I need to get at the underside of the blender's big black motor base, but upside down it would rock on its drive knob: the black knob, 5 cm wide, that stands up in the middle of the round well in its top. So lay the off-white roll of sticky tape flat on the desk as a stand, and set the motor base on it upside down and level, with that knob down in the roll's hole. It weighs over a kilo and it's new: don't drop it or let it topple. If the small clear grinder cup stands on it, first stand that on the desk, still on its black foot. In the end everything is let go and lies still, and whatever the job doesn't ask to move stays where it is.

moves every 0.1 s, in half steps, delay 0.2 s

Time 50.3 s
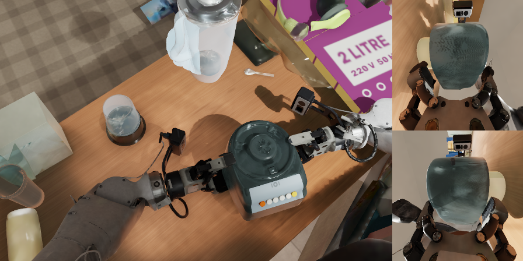C565 R545687326404500472500600500118e643643291 L524688320595502530502400501112e448632246

R495498497 L510488499502502497460
R495498497 L510488499
R495498497 L510488499
R495498497 L510488499
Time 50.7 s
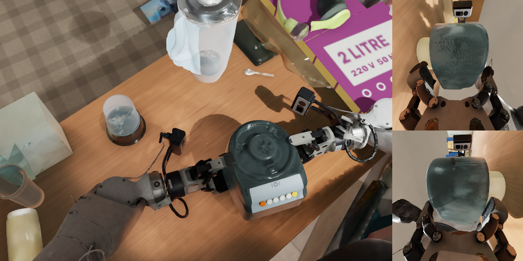C565 R545687326404500472500600500118e643643291 L524688320595502530501400501112e449632247

R495498497 L510488499
R495498497 L510488499
R495498497 L510488499
R495498497 L510488499
R495498497 L510488499
R495498497 L510488499
R495498497 L510488499
R495498497 L510488499
R495498497 L510488499
R495498497 L510490499
R495498497 L506488499502502497514
R495498497 L501486498502502497509
R495498497 L501488498501500498508
R495498497 L500494500499500504500
L501494498498500511500
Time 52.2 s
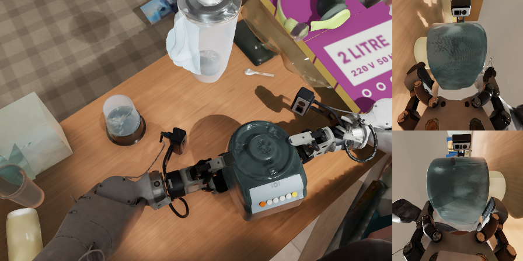C565 R545687326404500471500600500118e643643291 L524687320596501529501400501120e449631247

L506494502498500506500
L509494504501500498500
L509494504
L512494503503500492500
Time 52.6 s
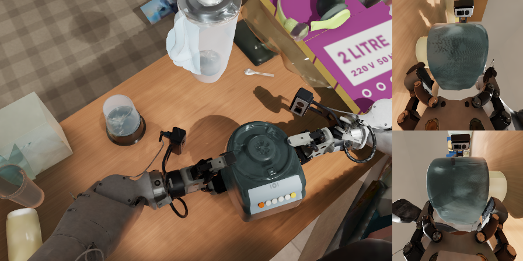C565 R545687326404500471500600499118e643644291 L524687320595506529505400503121e449628247

L515494503505502489500
L513494502503502492500
L509492501
L506492502
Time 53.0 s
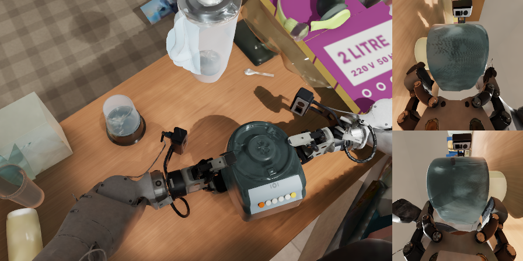C565 R545687326404500471500600500118e643644291 L525687320596502529502400501121e449631247

L506492502
L507492500
L506492502
L506492502
L506492502
L506492502
L506492502
L506492502
L506492502
L506492502
L504492501502500497460
R498500499 L504494501502500497460
L504494501501500498460
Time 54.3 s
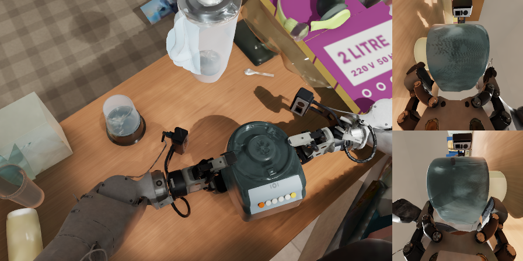C565 R545687326404500471500600500117e643644291 L525687320596502529501400501119e449632247

L504492501501500498460
L504492501501500498460
L504492501
L504492501
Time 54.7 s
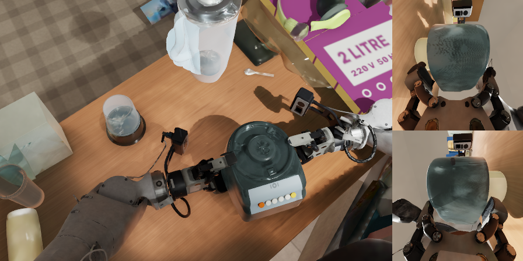C565 R545687326404500471500600500117e643643291 L525687320596501529501400501118e449632247

L504492501
L504492501
L504492501
L504492501
L504492501
L504492501
L504492501
L504492501
R498488499 L503480499
R498476499 L503468499
R486472481504498501490 L492462480506500499490
R475474462509496501490 L479466460509498501490
R467478445512496503490 L473470442513498502490
R466480439516496505490 L472472436517498504490
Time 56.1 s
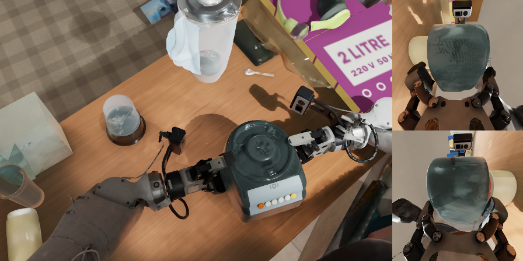C565 R543682324404500471500600501117e645642289 L523683318595501530501400499118e447627245

R476488456509496504490 L482480455512498503490e460474467
R475486458514496504490 L482478455514498504490e444488454
R467482448520496506490 L474474445521498504490
R474484456516496505490 L481478456517500504490
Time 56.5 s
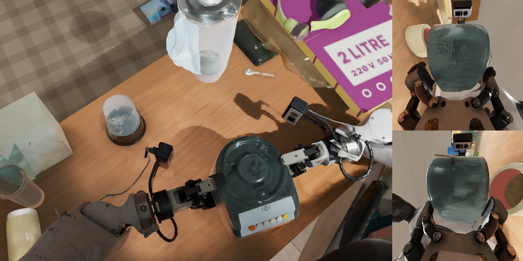C565 R537679314405500468496599511118e647640287 L517680307594501533505401489118e439619239

R477484459519496508490 L482476457520500506490
R471480453527498510490 L478474450528498509490e446498436
R471478450531496511490 L479472448532498509490e448502430
R477478459535496513490 L482472457534498510490
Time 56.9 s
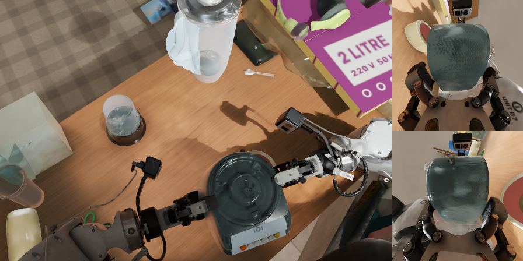C565 R532676305406500466491596526118e648640286 L512677298594502534511404474118e429617229

R484480473536498514490 L490472472536498511490
R490480482536500514490 L496474481538500511490e470518451
R495480492536500514490 L501474491538500511490e477524461
R498482499536500514490 L504476498538500511490
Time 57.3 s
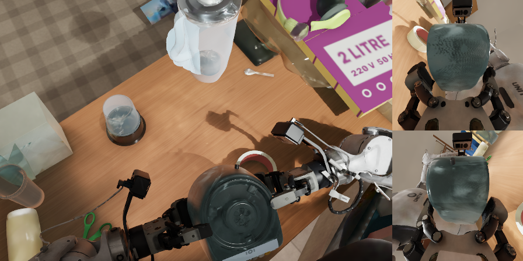C565 R528672298407500464481585549118e649639285 L508673291593502536520415451118e421618218

R498482503538502515490 L504476501537500512490
R499482502538502515490 L504478501537500512490
R499484502538500515490 L506480499538500511490
R499486502536500514490 L506482499538500511490e499494497
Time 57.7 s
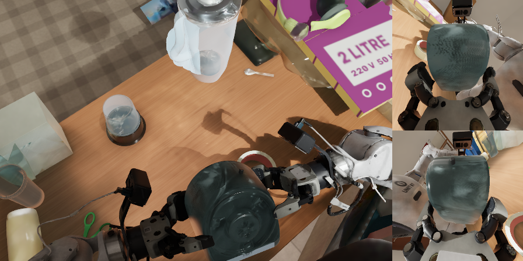C565 R527670297407500464473566570118e649638283 L508670290593502536528434430118e418621212

R499486502535500516490 L506484499537500512490e502484504
R499486502537502517490 L506484499537500512490
R499488502537502517490 L506486499537500512490
R499488502537500517490 L506486499537500512490e504486505
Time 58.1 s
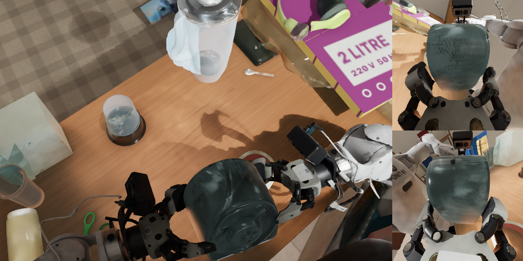C565 R527668297407501464468541585118e650637283 L508667290593501536533459415118e417621210

R498488503537500517490 L504488501538500511490e507478512
R501490503538500515490 L506490502537502512490
R503490507536502514490 L508492505537502512490
R507488512537502517490 L512490510537502512490
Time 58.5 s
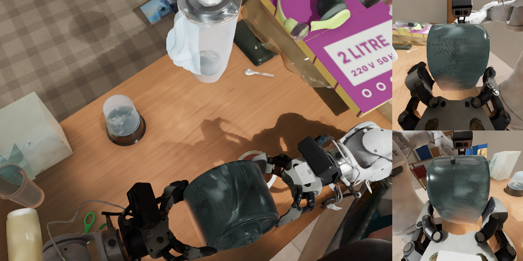C565 R527667298407501464464513593118e650637282 L508666290593501536536488408118e418620211

R510490518537502517490 L515492517538502511490e515484529
R512492522537502517490 L517494521538502511490e521480538
R515494524537502517490 L520496525539502514490
R517496528537502517490 L522496529539502514490
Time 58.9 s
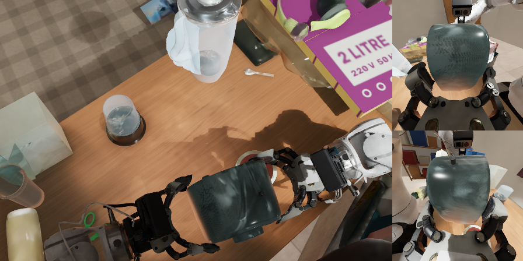C565 R529666300406501465465483592117e651637281 L510666293594500535535516408118e419619214

R520496532538502515490 L524498533539502514490
R520498532538502515490 L526500534540502512490e530492546
R521498533538502515490 L526500536540504512490e535490549
R523498534537502517490 L525500538540504512490
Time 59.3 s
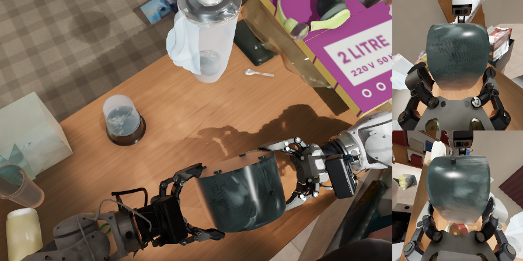C565 R533667306406501467470455584117e651637281 L513666299594501535531544416118e423618221

R523500534538500515490 L526502536540504512490
R523504534538500515490 L525504538540502512490
R522504536538502515490 L525506538540502512490e541498543
R521506533538502515490 L525506538538502511490e544496546
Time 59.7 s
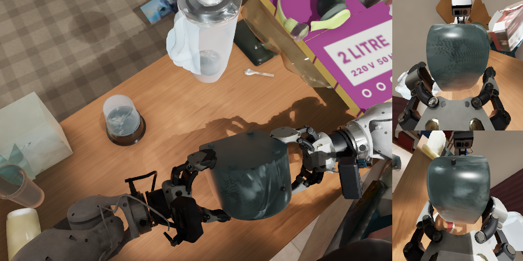C565 R538668313405501468476431568117e651637282 L518667306595500532523569431118e429618230

R520506532538502515490 L524508537540502512490
R519508529539500514490 L522508536540502512490
R517512525537500512490 L520512532538502511490
R516514523537500512490 L517514528538502511490
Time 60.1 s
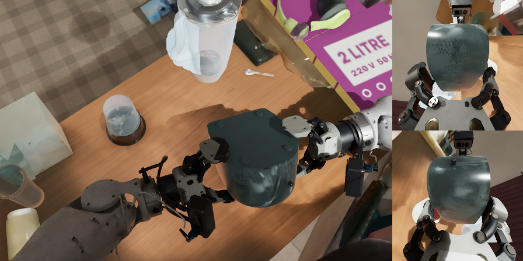C565 R542670320405501470485413547117e650638283 L523670313595500531515587453118e437619237

R512520518539500514490 L516518523540502512490e540504531
R510520514537500512490 L511520519538500511490e539500528
R506512506522498507490 L507512512524500506490
R502512501514498504490 L505510508515500503490
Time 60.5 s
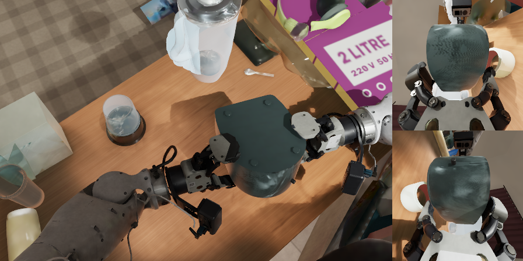C565 R545674325404501472493402521117e648639285 L526673318596500529506598479118e443622243

R498514499513498506490 L503512507514500504490
R498514499511498505490 L501512506512498503490
R499512497509498504490 L502508504511498502490
R499510497509498504490 L502508504511500502490
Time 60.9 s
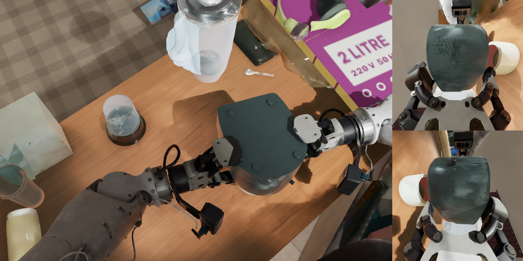C565 R546676326404500472497401510117e647640286 L527676319596500529503599490118e446623245

R499510497509498504490 L502508504511500502490
R499508497509498504490 L501506506511500502490
R499508497508500503490 L501506506511498502490
R497504498 L499502504507498500490
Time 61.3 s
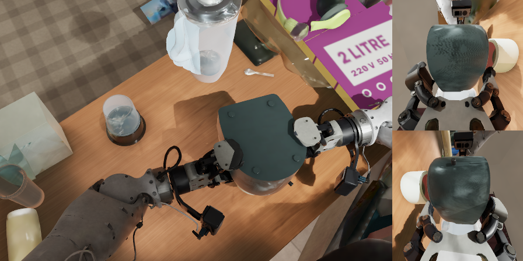C565 R546679327404500471499400503117e647640287 L527678319596501529500600496118e447624246

R498502496
R498500496
R498498496 L501496503
R498498496 L501496503
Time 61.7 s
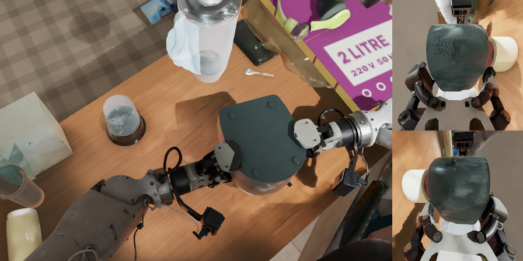C565 R546680327404500472499400501117e646640287 L527680320596501529500600499117e448625246

R498498496 L501496503
R498498496 L501496503
R498498496 L501496503
R498498496 L501496503
R498498496 L501496503
R498498496 L501494503
R498498496 L501494503
R498498496 L501496503
R498498496 L501496503
R497504498 L499500502
R495510497 L498506503
R495516497 L498514503
R497516498 L501514503
R498514496 L501512503
R498508496 L501506503
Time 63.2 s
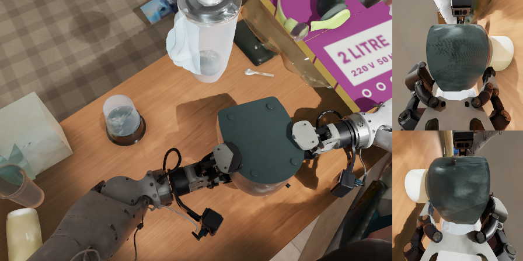C565 R546682327404500472499400501117e646641288 L526682320596501529500600499117e448627246

R498508496 L502506501
R498508496 L501506503
R498508496 L501506503
R498508496 L501504503
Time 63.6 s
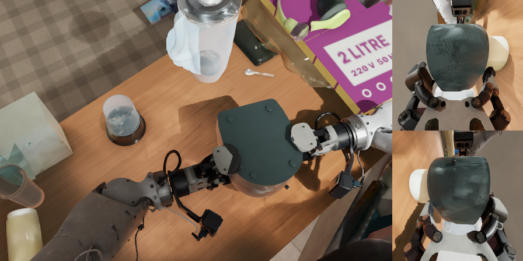C565 R546684327404500472499400501117e645642289 L526684320596500529500600499117e448629247

R498508496 L501506503
R499506497 L501502503
hold
hold
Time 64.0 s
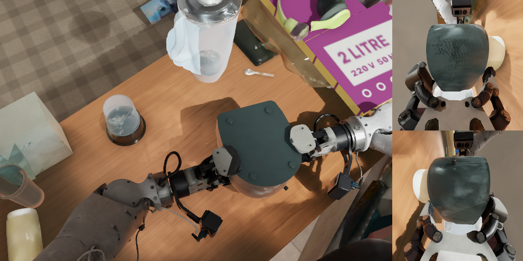C565 R546686327404500472499400500117e645642289 L526686320596500529500600499117e449631247

hold
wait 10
R498500496500498500514 L502498501501500498514
hold
hold
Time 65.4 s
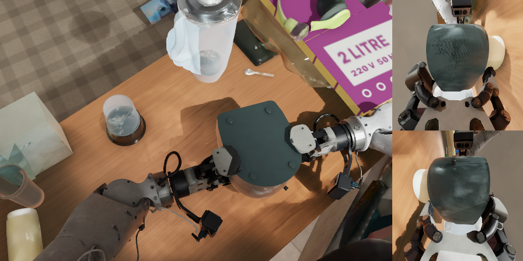C565 R546686327404500472500400500117e644642290 L526686320596500529500600499117e449631247

hold
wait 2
R516502505 L488500497501500503500
R529502510502500497500 L474500492499500504500
R540502516504502491500 L459500490496500509500
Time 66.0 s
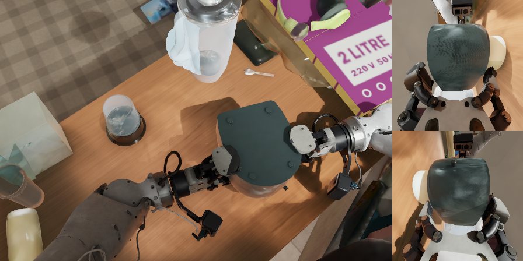C565 R546686326404500470500400501121e644642289 L526686320596500529500600500121e449630247

R541500517504502486500 L456504488496500514500
R535498516504502486500 L461508486495500516500
R527498513504502491500 L467510488494500513500
R524500511503502492500 L473508490496500509500
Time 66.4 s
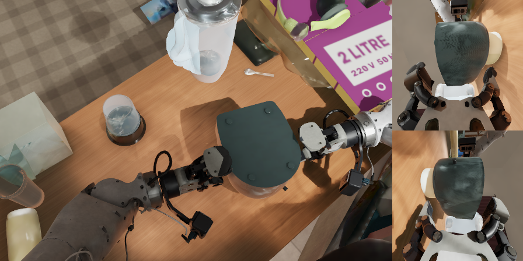C565 R552686328405506470494400499121e646641288 L521684318596505529495600499121e446626245

R521502509503502492500 L478510490496500509500
R518500509503502495500 L479510491495500508500
R516500508503502495500 L481510492496498507500
R514502507502502494500 L481510492497498505500
